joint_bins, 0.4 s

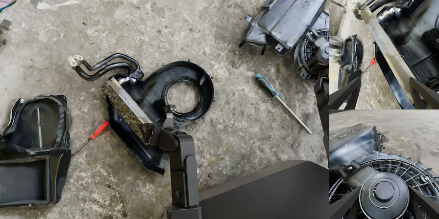R joints -25 17 -13 -27 -17 -5 -15, 522 -502 119, 80 -50 -32, -54 -84 -4, 67. L joints 12 -4 -18 79 -31 1 -66, 474 211 189, 54 44 -72, -21 -76 -62, 74. Camera 373 196 1465, 11 -4 -99, -34 -94 0

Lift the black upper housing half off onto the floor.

131 126 128 136 127 131 115 66 144 152 150 97 129 172 142 191
